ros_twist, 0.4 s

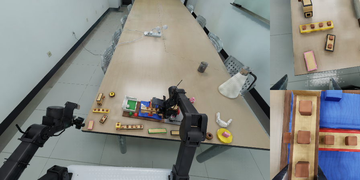R 412 -241 81, 11 46 -88, 99 -15 4, 31. L 268 250 202, 67 -17 -73, -25 -97 0, 50. Camera -64 -69 820, 67 0 -74, 2 -100 2

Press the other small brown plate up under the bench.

right_twist: {linear: {x: -0.002, y: 0.000, z: 0.000}, angular: {x: 0.00, y: 0.01, z: 0.00}}
right_gripper: {position: 0.000}
left_twist: {linear: {x: 0.000, y: 0.000, z: 0.000}, angular: {x: 0.00, y: 0.00, z: 0.00}}
left_gripper: {position: 0.052}
